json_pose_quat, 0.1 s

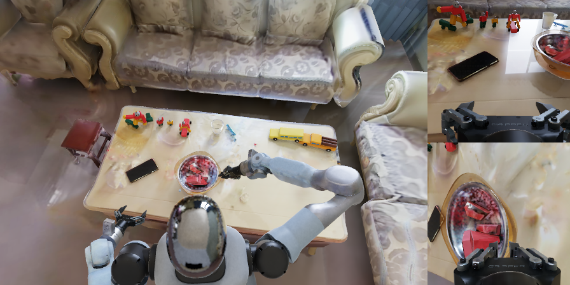R 443 -95 112, 17 58 -80, -21 -77 -60, 19. L 287 322 120, 76 -23 -60, -26 -96 4, 103. Camera -102 -27 1331, 53 -3 -85, -3 -100 1
{"right": {"position": [0.443, -0.095, 0.112], "rotation": [0.316, -0.939, 0.128, -0.045], "gripper": 0.019}, "left": {"position": [0.287, 0.322, 0.120], "rotation": [0.078, 0.889, -0.108, 0.438], "gripper": 0.103}}

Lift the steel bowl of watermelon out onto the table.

{"right": {"position": [0.445, -0.095, 0.110], "gripper": 0.018}}
